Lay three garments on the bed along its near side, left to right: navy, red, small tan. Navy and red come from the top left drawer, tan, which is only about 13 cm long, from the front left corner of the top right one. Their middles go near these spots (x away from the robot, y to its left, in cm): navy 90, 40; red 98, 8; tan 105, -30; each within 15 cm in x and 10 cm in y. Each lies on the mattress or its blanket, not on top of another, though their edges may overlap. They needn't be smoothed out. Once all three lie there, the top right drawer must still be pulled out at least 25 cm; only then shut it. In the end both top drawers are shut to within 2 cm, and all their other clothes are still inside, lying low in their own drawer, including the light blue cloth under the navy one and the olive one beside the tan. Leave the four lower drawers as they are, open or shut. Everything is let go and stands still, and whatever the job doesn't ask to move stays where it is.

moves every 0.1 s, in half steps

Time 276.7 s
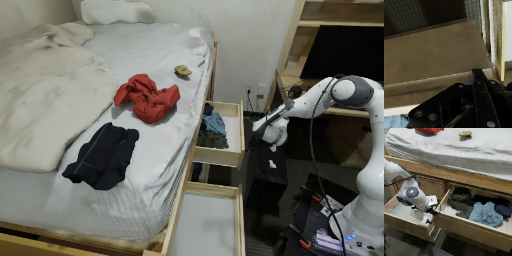C540 R587736472463592515463499407000e652591409

R328500537515502530500
R326498538513502530500
R328500539513504530500
R333502542515504530500
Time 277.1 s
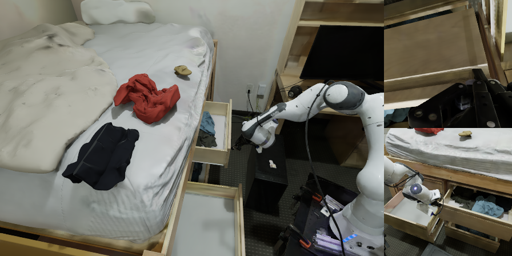C540 R562734476450584520461498408000e648602413

R338504543517502529500
R346508544516502527500
R352510542518502525500
R360512543517502523500
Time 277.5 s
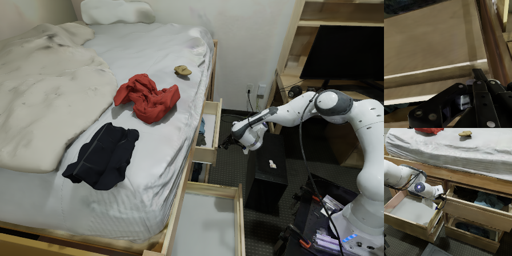C540 R541734479440576524459497409000e644614416

R364512542519502522500
R366510541519504522500
R368510541519504522500
R372510540519504520500
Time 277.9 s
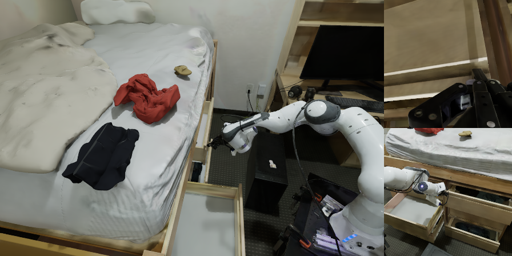C540 R523734482432568528458496409000e637628416

R374510540519506520500
R388510539518506519500
R401512536518506517500
R424514535517506511500
